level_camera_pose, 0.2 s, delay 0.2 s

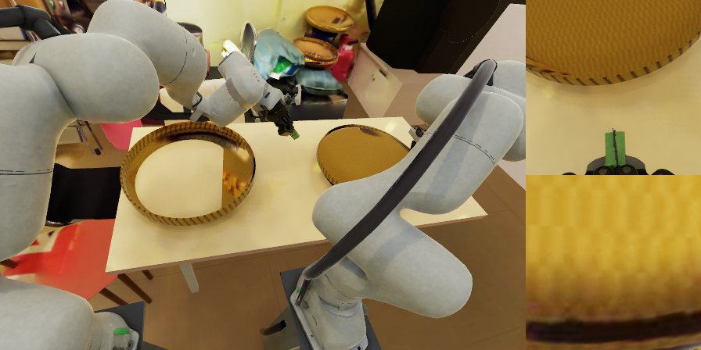R 707 686 686, -23 97 -5, -16 1 99, 0. L 183 563 660, 73 67 -9, -12 -1 -99, 0. Camera 713, 9 77 63, 99 -11 0
R677672421477597495484501599000 L546641415573567491488499401000

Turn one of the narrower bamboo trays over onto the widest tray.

R657670417476597496485501599000
